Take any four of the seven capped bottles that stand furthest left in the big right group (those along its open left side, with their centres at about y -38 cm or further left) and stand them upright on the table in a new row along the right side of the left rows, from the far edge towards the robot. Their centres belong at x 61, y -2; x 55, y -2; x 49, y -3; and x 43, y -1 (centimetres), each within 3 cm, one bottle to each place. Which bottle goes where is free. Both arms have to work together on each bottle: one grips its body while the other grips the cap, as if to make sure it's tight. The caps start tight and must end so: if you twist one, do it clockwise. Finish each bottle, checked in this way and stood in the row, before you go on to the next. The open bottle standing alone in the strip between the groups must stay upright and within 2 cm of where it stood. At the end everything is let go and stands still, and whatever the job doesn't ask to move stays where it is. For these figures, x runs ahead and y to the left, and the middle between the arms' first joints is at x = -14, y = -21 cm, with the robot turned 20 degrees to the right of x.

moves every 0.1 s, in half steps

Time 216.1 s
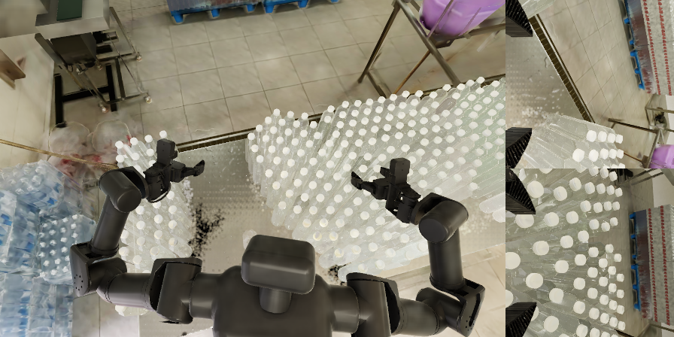C563 R611729366486560579599501517106e640717249 L447731381531560574593497464105e395717272

R482502504500494500500 L511502505500500500460
R465504511502490501500 L523504512499500502460
R447504516503486500500 L534506517497502500460
R434504519503482500500e512476514 L540508524497502500464e494470533
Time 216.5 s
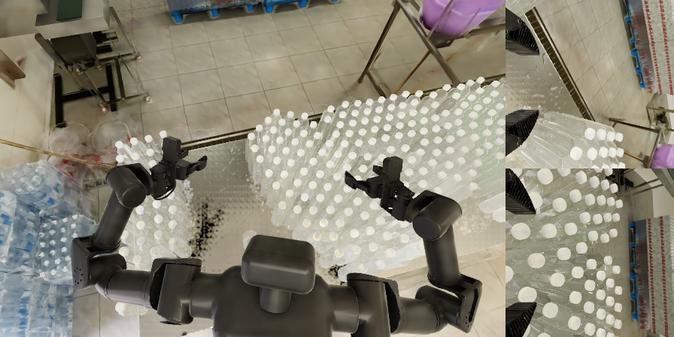C563 R603730368479559578597502525106e640717252 L452732383531561573593497464066e395715275

R430504521503480500500e513472517 L542508523496500502480e499474536
R434508519501480498500 L542510521496500502490
R433508518503480500500 L544508524499502502500
R433504521503482500500 L544506524499502502500
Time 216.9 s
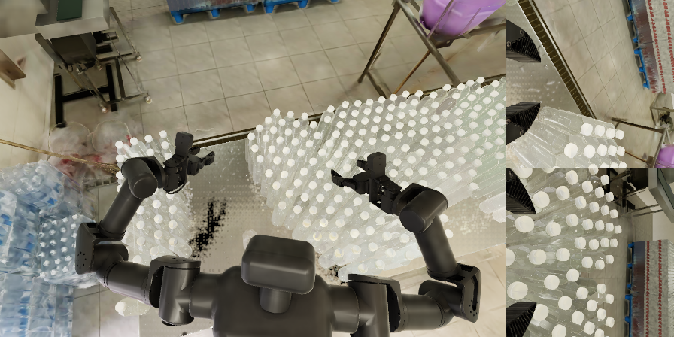C563 R591732372470557576593501536106e642713255 L459733387530562572593497464052e396712282

R432506520503482500500 L544506524
R430504521503480502500 L545506523497502500500
R430504521503480502500 L545508523
R432504522503482502500 L544506524496502502500
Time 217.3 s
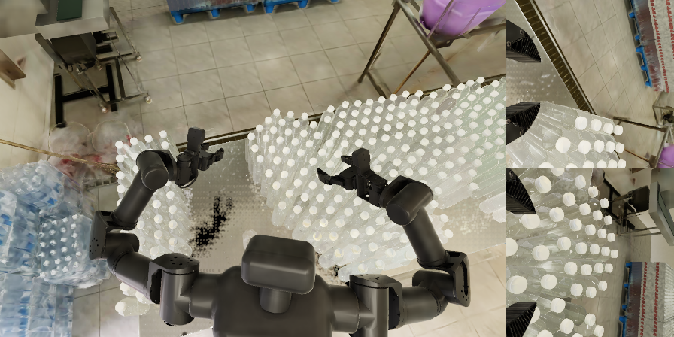C563 R578733376459556572587501549106e640715263 L467735392530564571593498463052e402715291

R430504521502482501500 L544506524
R432504520502480501500 L547504524
R432504520503480502500 L545506523497502500500
R433504521503482502500 L542508523
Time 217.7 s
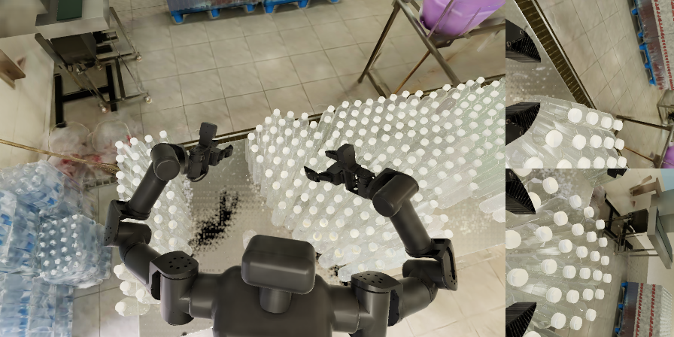C563 R562735380448554566579501562106e635717273 L477737398529566569593498463052e410717301

R432504520502482501500 L542506523498500503500
R430504521502480501500 L542508523
R430504521503480502500 L545506523497502500500
R433504521503482502500 L542508523496502502500e530490534
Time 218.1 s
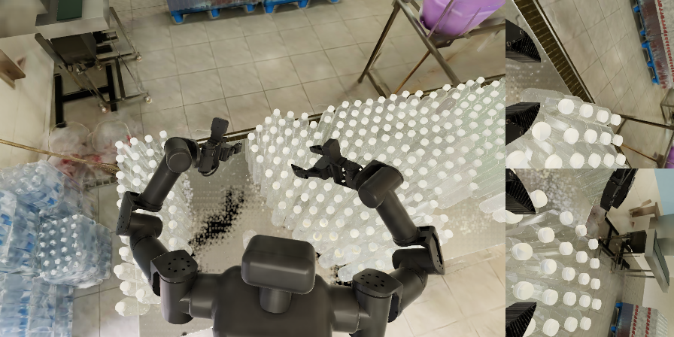C563 R548736384438552559569500572106e630719282 L485738402529568568593499462052e417718308

R432506520502482501500 L542506523e530486534
R432506520502482501500 L542506523
R436504520502482501500 L540506524498500503500
R445504517502484501500 L535506520
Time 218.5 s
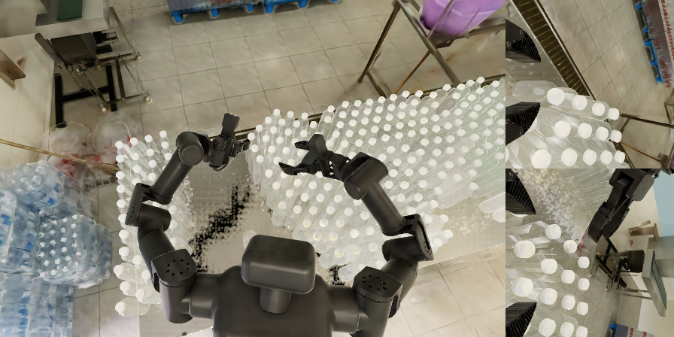C563 R535737388431551551559500581106e624719290 L493740407528569567593500462052e424716314

R458502514502488501500 L528502516
R467502511502492501500 L525504513497502500500
R473502510502492501500 L522504514
R477502508500494500500 L521504512
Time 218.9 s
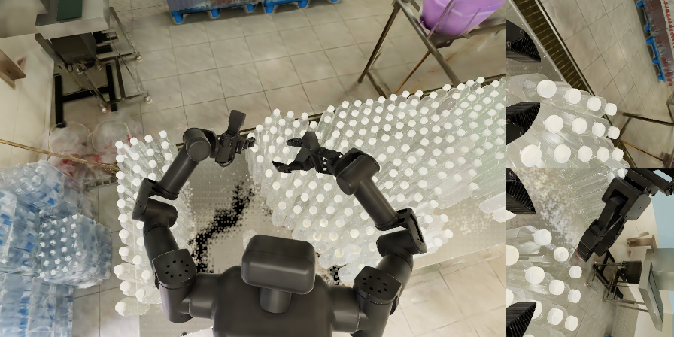C563 R529738390427550547554500584106e620719294 L498741410528570566592500462052e429715318

R483502507500496500500 L519504508
R484500505 L517502507
R485500507500496500500 L514502508
R484500505 L514502508499500502500e507488510
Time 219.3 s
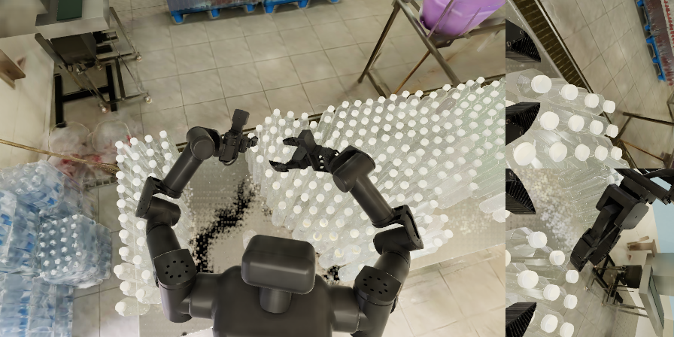C563 R525738390426550544552501586106e618719296 L501741411528570566592500462052e431715319

R485500507502496501500 L515502506e507486510
R489500505 L511500505
R498500503 L505500504
L502500501
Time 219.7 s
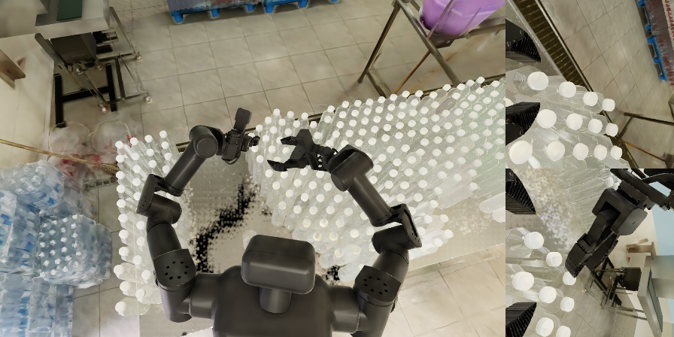C563 R524738391425550543550500586106e617719297 L502741412527571565592500462052e432713320

hold
hold
L505512511
L506526519
L510542527
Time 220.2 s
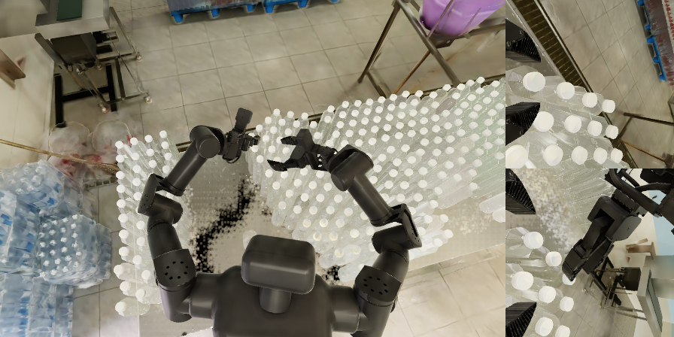C563 R524738391425550544550500586106e617719297 L503744414527570566592500461052e433714320

L513550534
L508534520497500500463
L501514508499500502463
R484500508 L502500504500500500472
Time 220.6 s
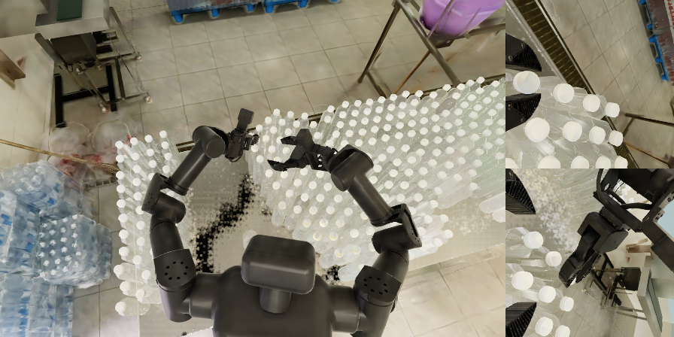C563 R523738392425550544550500586106e616719298 L504750419527571565592500461028e435714321

R471502516 L502502501500500500488
R454502523 L496492499500500500488
R449502530 L488480499500500500488
R443502531 L474456498
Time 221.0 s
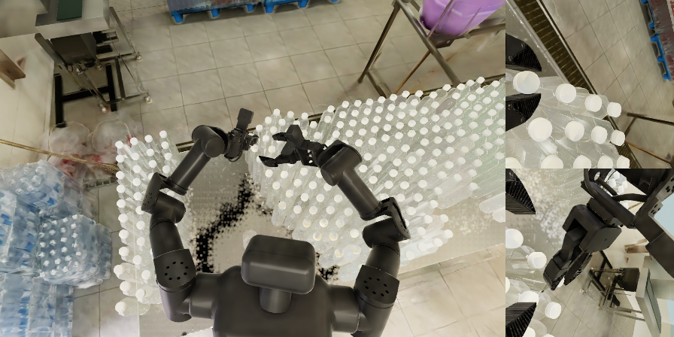C563 R514738397425549544550500587106e609719303 L503750418527572564592500461028e435713322

R446504530 L464434501
R446502530 L461418506
R445500532 L460420503
R445502532 L459424502
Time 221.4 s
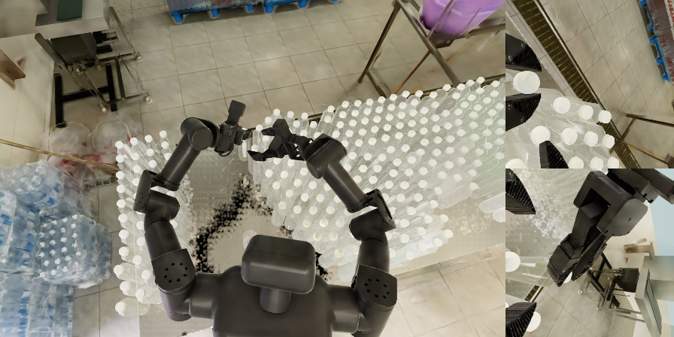C563 R504738402425549543550500587106e600717309 L496739417527572564592500461028e431708322

R445504532 L456426503
R445504532 L454426502
R446502530 L452428502
R467500518 L469450505e471462496
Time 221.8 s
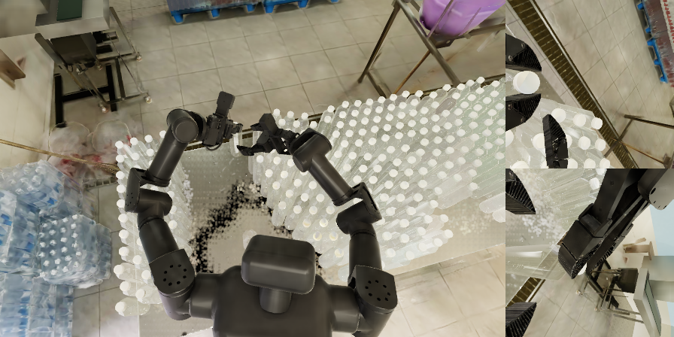C563 R492739409425549543550500587106e588714314 L487726417527572564592500461028e426702322

R470502518e475476517 L479462505e472464494
R466504523e470472518 L481470499
R467504518 L483468500
R472502514498500499476 L490478503
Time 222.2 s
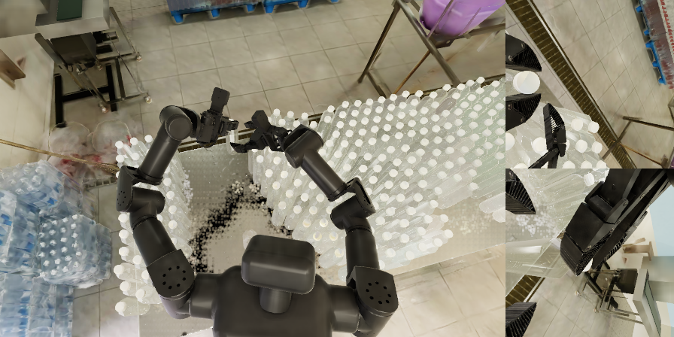C563 R486739412425549543550500587106e583711317 L484722416526572564592501461028e423697321

R478502514500500500476 L498486503
R481500513500500500480 L500488503e486482495
R486502509500500500490e487480508 L500488503e485480494
R487500508e491478509 L498488503
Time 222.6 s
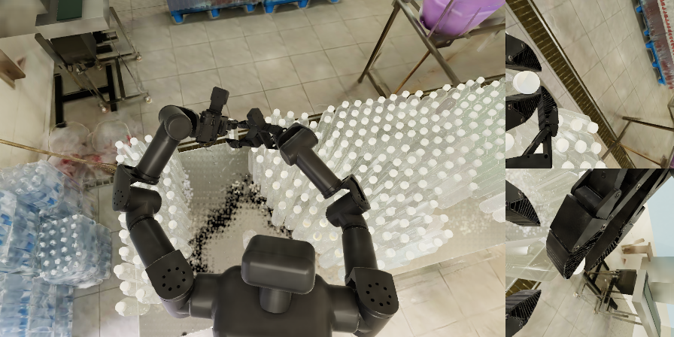C563 R482739414424549543550501587082e578708319 L483722417526572565592501461028e421695321

R491502509 L500488503
R490504510 L503492502
R485500507 L502496501
R492502504
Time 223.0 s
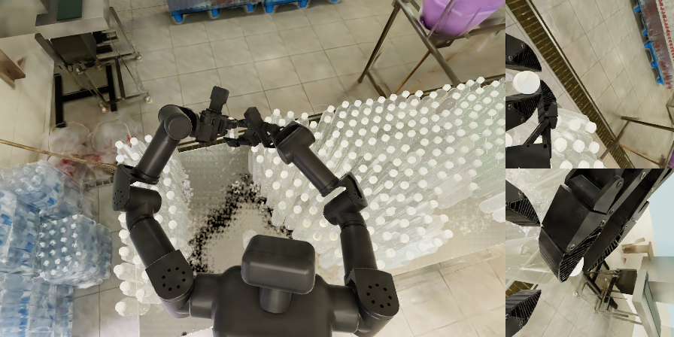C563 R480740416425549543550500587082e576706319 L483721417527571565592501461028e421694321

hold
Re502488504 Le491490496
Re502488504 Le492490497
R506502505
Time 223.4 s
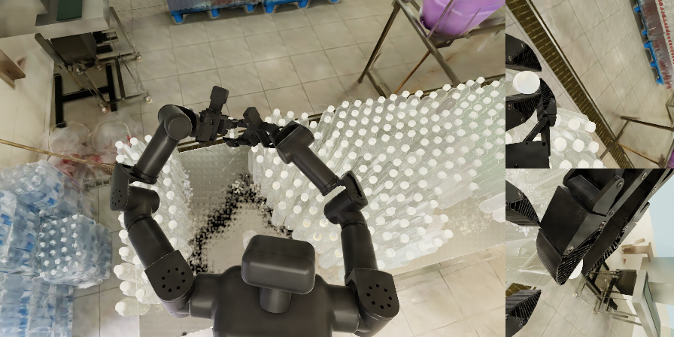C563 R479740416425549543550500587082e576705320 L483721417527571565592500461028e420693320

R503500502
hold
hold
hold
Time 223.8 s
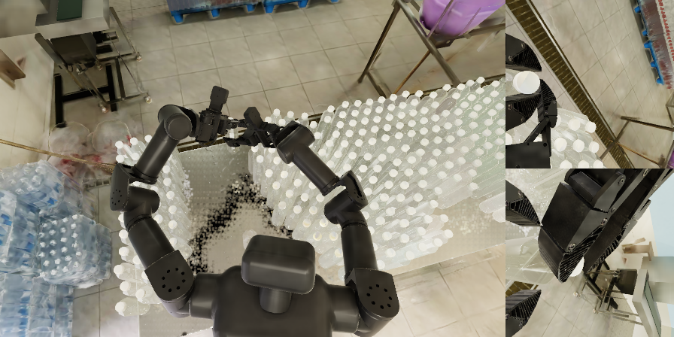C563 R479740416425550543550500587082e576705320 L483721417527571565592500461028e420693320

hold
hold
hold
hold
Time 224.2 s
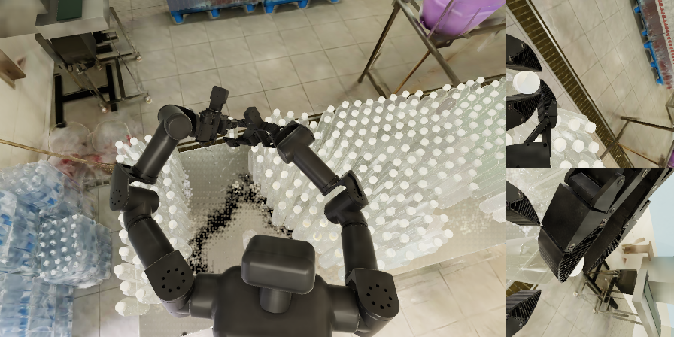C563 R479740416425549543550500587082e576704320 L483721417527571565592501461028e420693320

R496500502500500500461
R495500504500500500461
R494500501500500500469 L501500498500502500490
R497500498500498500487 L501500498500506500490
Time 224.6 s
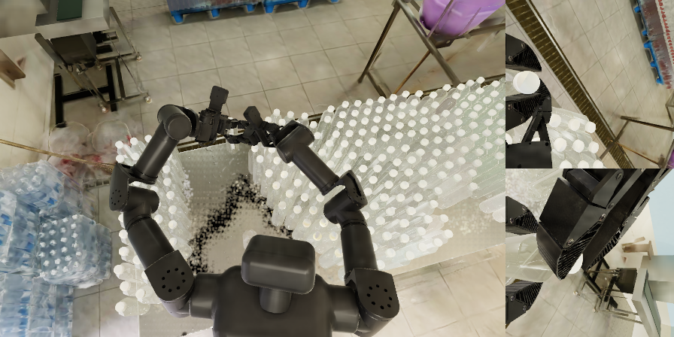C563 R479740417425549544550500586056e575704320 L483721417527571565592500461028e420693320

R497500498498498499487 L503500500500514500490
R495500496498500499487e502486504 L504500498500520500490
R495500496e505486504 L501500498500518500490
R497502498 L502500497500516500490e487476493
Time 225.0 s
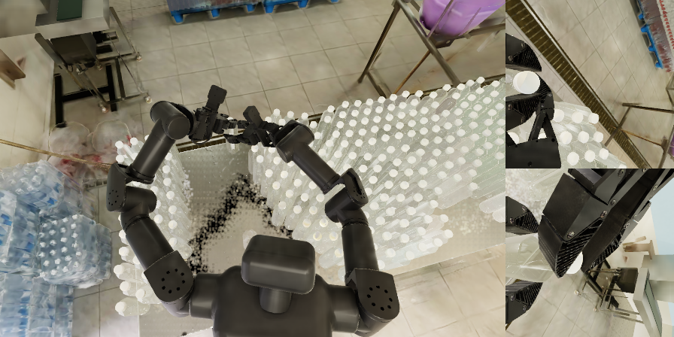C563 R480740417425550544551500586056e576702320 L483721417535571561587500450028e418691320

R497500498 L502500497500510500490e491480496
R497500498
hold
L504500501
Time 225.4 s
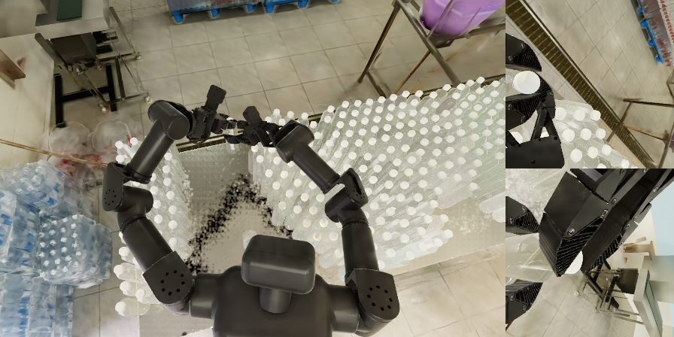C563 R479740417425550543550500586056e576702321 L483721417537571560585500448028e417689319

L504498501
hold
hold
hold
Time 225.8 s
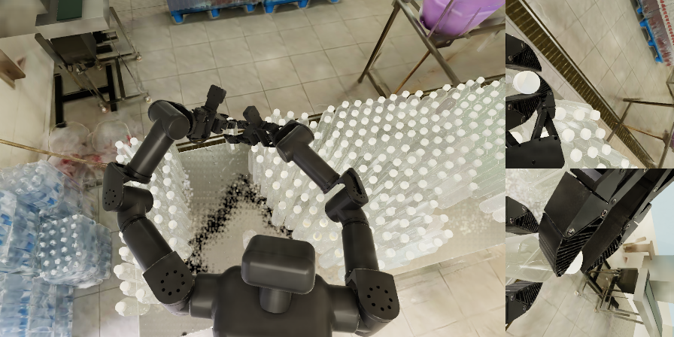C563 R479740417425550544550500586056e576702321 L483721417537571560585501448028e417689319

R497500500500498500540 L500500500
R494500501500498500540 L499500502
R511498495500502500540 L482506504
R533498492500502500524 L465512507499496502490
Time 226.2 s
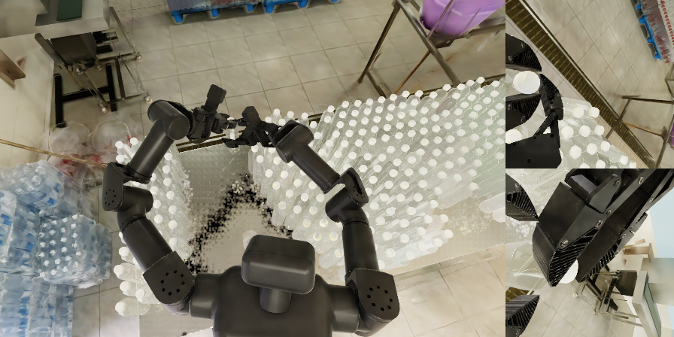C563 R479739415424550543549500587097e578702320 L483721417538570560585500447028e416689318

R550500482500502500512 L443522508499492502490
R556500477500502500505 L430530508499492502490
R559498473e572502486 L423534508500492503490
R560498475e571498484 L425532508499492502490
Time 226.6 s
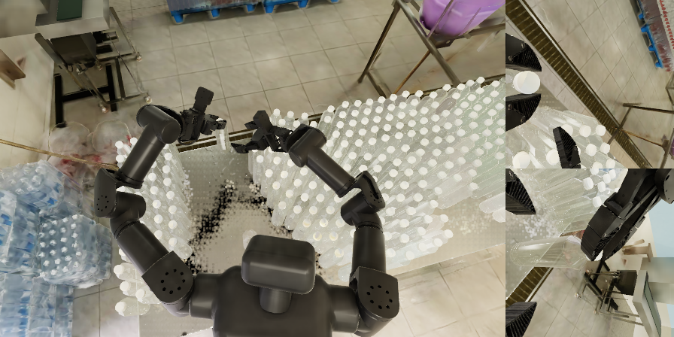C563 R489738410424549543550501587105e590704318 L471725419536570561587500450028e411690314

R564500480 L429532506499494502490
R562498479 L425532508499494502490
R564502480 L424532506499492502490
R563500481 L425532508499492502490
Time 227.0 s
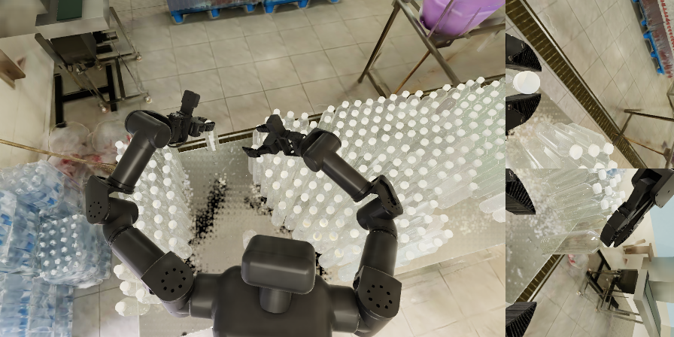C563 R500737405424549543549500587105e602704314 L458730420534570563588499453028e407691310

R563500484 L425532508499492502490
R563502484 L424534506499492502490
R566502484 L424534506499492502490
R566502484 L421534507499492502490
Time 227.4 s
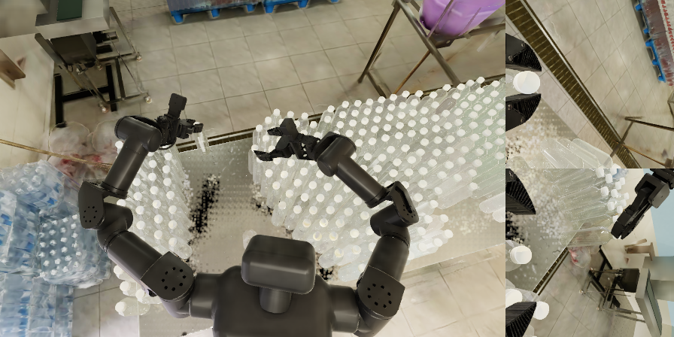C563 R512737401424550543549500587105e612704308 L445735422532570564590499456028e403691306

R565500485 L424532506499492502490
R564500487 L424534506499492502490
R554500490 L430536504499494502490
R543500492 L437534501498494503490
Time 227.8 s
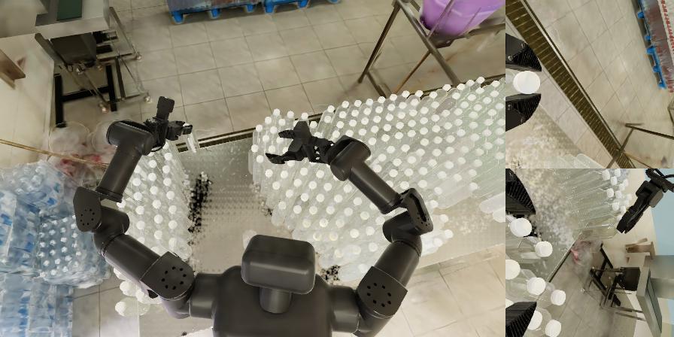C563 R523737398424550543550500587105e620703303 L433741423529570565591500459028e401692304

R532500493 L450530501498494503490
R524500498 L462526502
R520502500 L468526499
R518502499 L470524498
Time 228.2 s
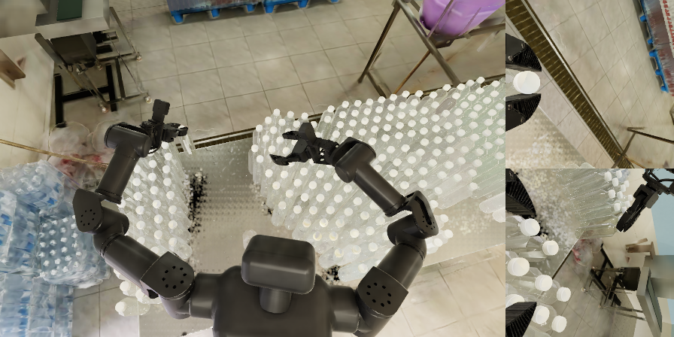C563 R526737397424550543549500587105e623703301 L428745424528571565592500460028e401693303

R517502500 L472520497
R513500502 L478514499
R512500501 L482516497
R512500501 L487518498
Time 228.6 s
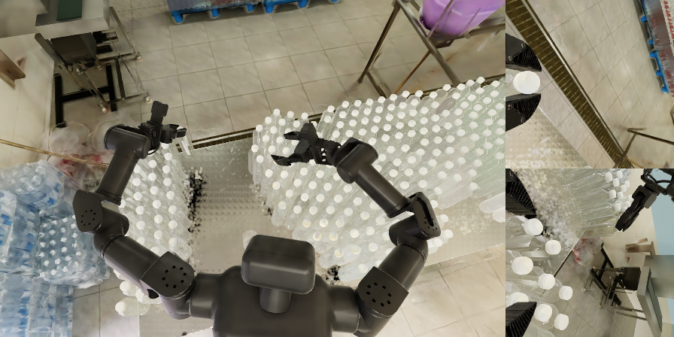C563 R528737396424550543550500587105e624703300 L426748424528571565592500460028e401693303

R514502501 L488520496
R512502501 L488514496
R510502503 L488512499500496500523
R506500502 L488510499500496500523
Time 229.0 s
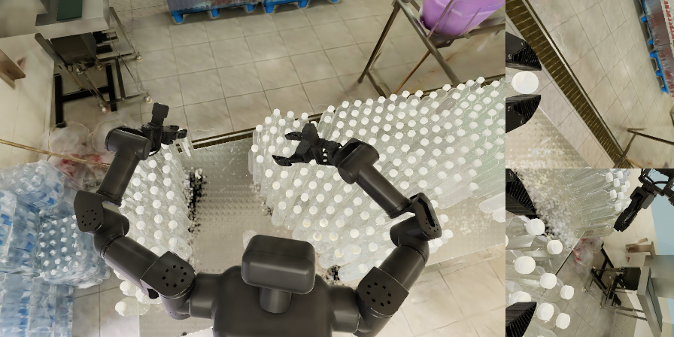C563 R528737396424550543549500587105e624703299 L426749424528570565592500460031e401694302

R506500505 L488510496499498502518
R506502505 L486516492496498502508
R506502505 L486516492
R505502504 L486516492
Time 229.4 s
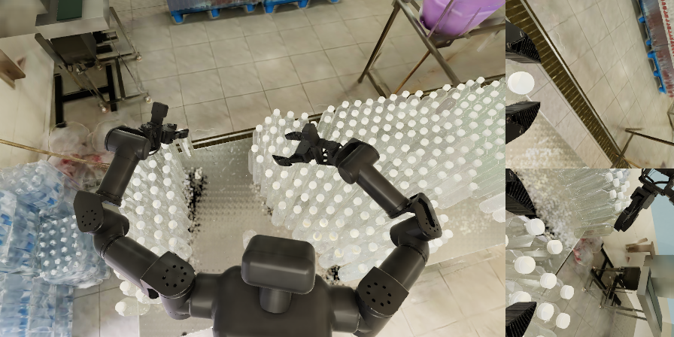C563 R529737396424550543550501587105e624703299 L426749425529569566592500461050e401694302

R505500504 L486516492
R503500502 L487512493
R502500501 L494508495
R502500501 L497504498
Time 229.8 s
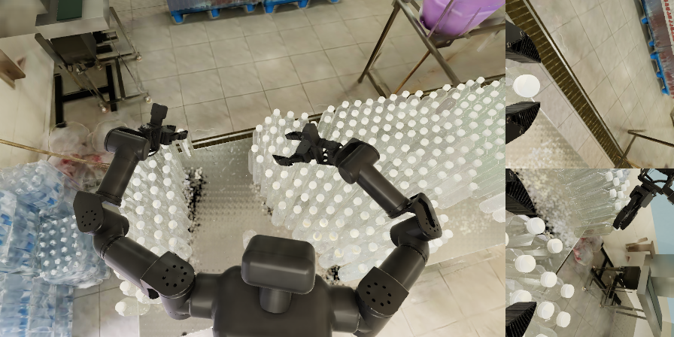C563 R529737396425550543550500587105e624703299 L425750424528571565592500461050e401694302

R503500500
R501500498
Re497508500
hold
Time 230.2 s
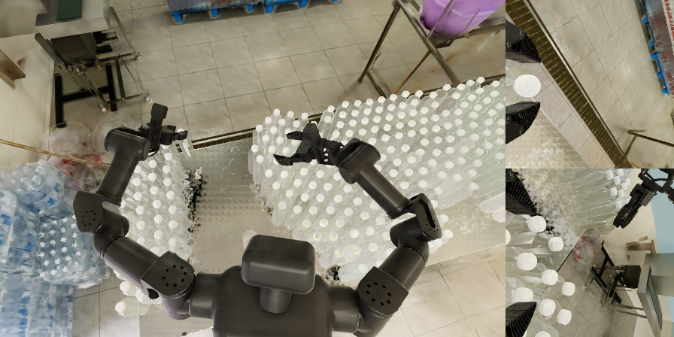C563 R530737397425550544550500586105e624703299 L425750424528571565592500461050e401694302

R494500498
R497500498
hold
hold
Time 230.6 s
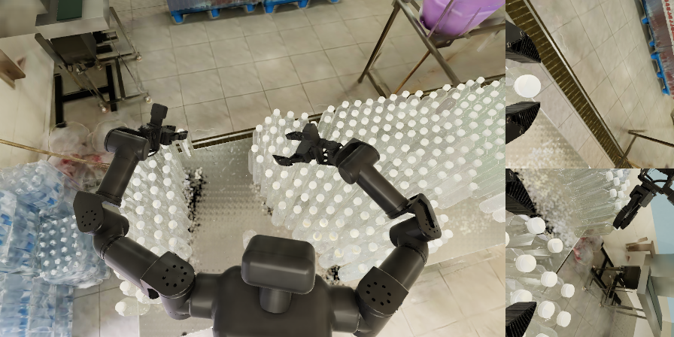C563 R529737396425550543550500587105e624704299 L425750424528571565592500461050e401694302

hold
hold
L500478497
L498456496
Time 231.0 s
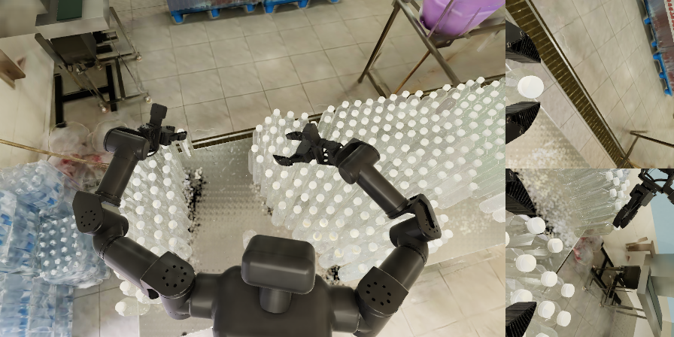C563 R529737396425550543550500587105e624704299 L424749423527572564592500462050e401694302

L521432498
L546422498
L566448501
L578476505
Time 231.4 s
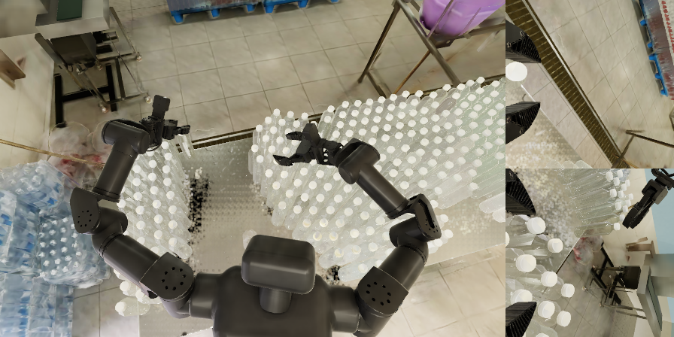C563 R529737396425550543550500587105e624704299 L432738423526571565593500463050e401691304

L582498500
L582500500
L580500501
L580500501
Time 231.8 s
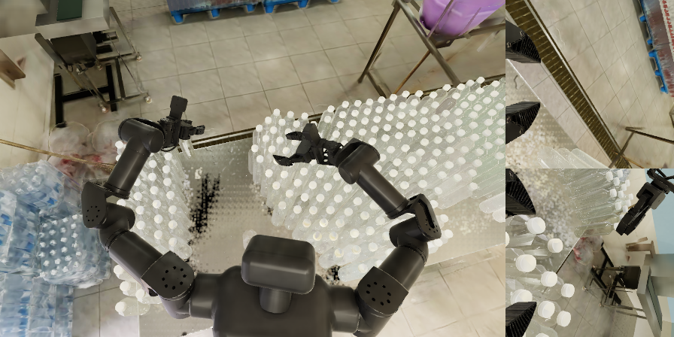C563 R529737396425550543550500587105e624704299 L445739423526571565593500462050e404693307

L579500500
L579498500
L579498500e534526527
L580498501e537526527
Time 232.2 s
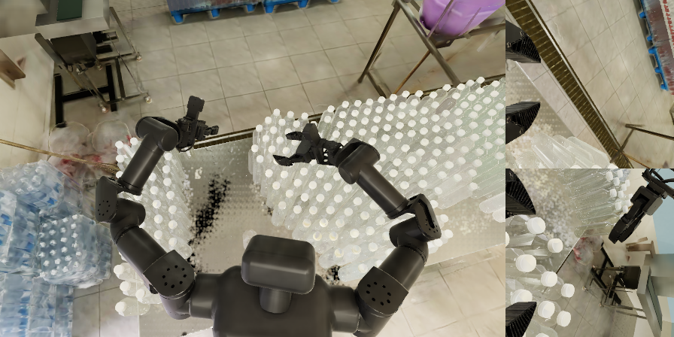C563 R529737396425550543550500587105e624704299 L462739423526571565593501462050e411697312

L580500501
L579500500
L577500499
L577500499
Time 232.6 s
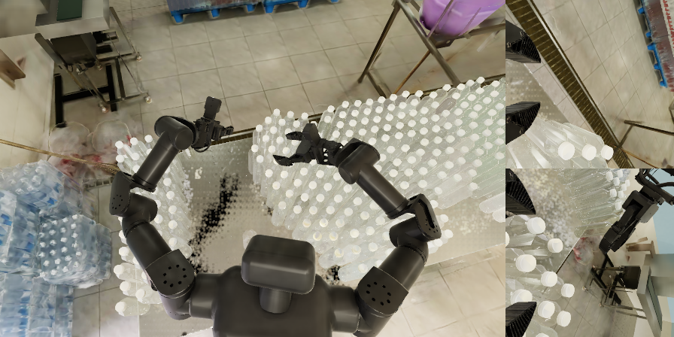C563 R529737396425550543550500587105e624704299 L477740423527571565592501462050e418700317

L576500501
L578500502
L578500502
L577500499
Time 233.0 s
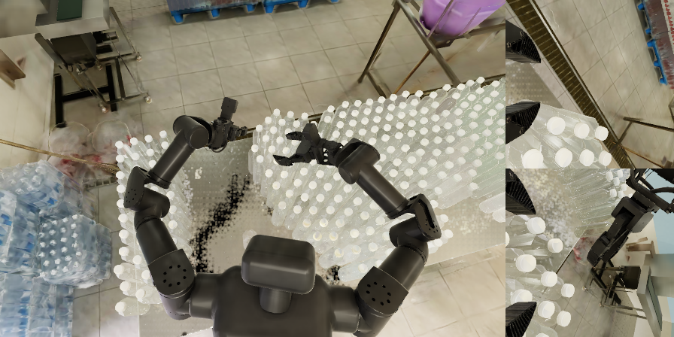C563 R529737396425550543550500587105e624704299 L492741423527571565592500462050e427702322

L572498500
L562498500
L549498501
L540498502e533510509
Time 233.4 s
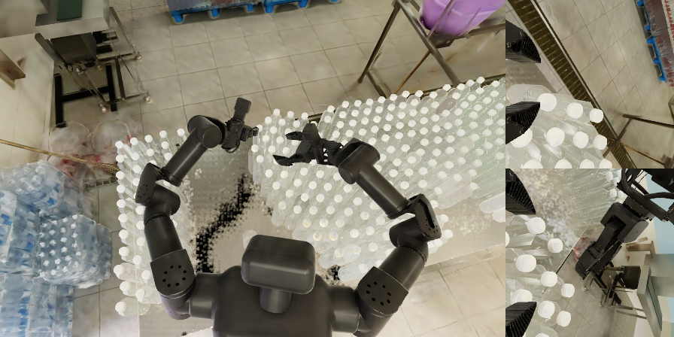C563 R529737396425550543550500587105e624704299 L503741424527571565592500462050e434703325

L533498502e529510508
L527498500
L520498500
L519496501
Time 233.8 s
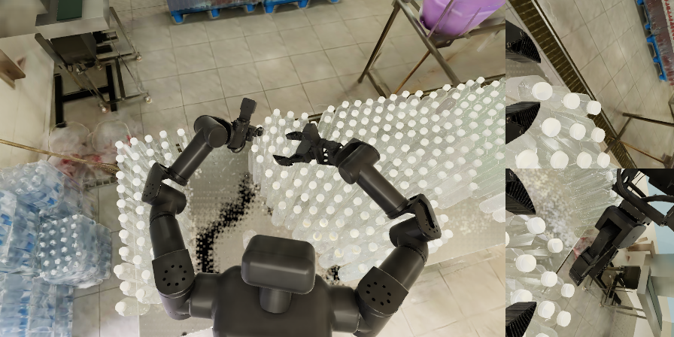C563 R529737396425550543550500587105e624704299 L507742424527571565592500461050e438705326

L519496501
L519496501
L519496501
L514496501
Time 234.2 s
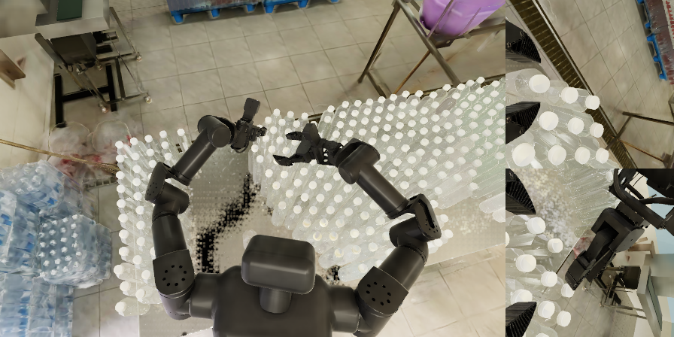C563 R529737396425550543550500587105e624704299 L510742424527571565592500461050e440705327

L507496500
L503496502
L502496501
L504496501
L504496501
L503496500
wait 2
L506512509
L509524519
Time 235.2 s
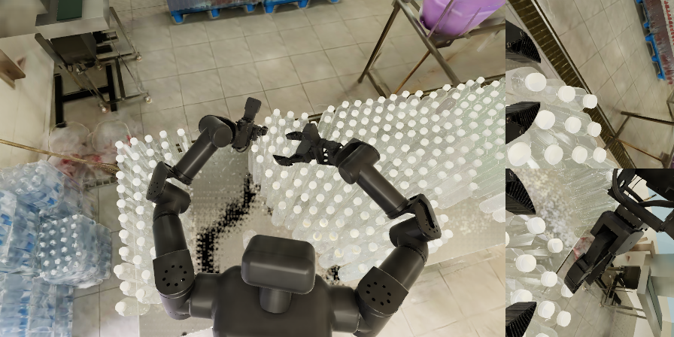C563 R529737396425550543550500587105e624704299 L512742425528570565592500461050e441705327

L510544527
L513552534
L506538522499500502464
L501518508499500502464
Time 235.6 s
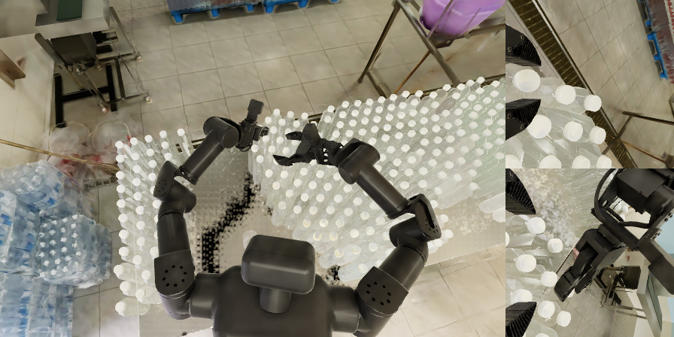C563 R529737396425550543550500587105e624704299 L514750430528571565592500461036e446705328

L499502504500498500473
L499502502500500500487
R486502509 L494490498500500500487
R470504518 L488480496500500500487
